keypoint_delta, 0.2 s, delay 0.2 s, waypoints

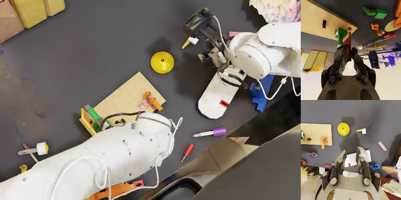R 150 824 359, -35 87 36, 72 0 69, 29. L -123 900 136, -49 86 13, -27 -1 -96, 6. Camera 1001, 0 96 27, 100 0 0

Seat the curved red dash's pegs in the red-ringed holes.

R501500500495500496502501503 L503508499496496510493496498
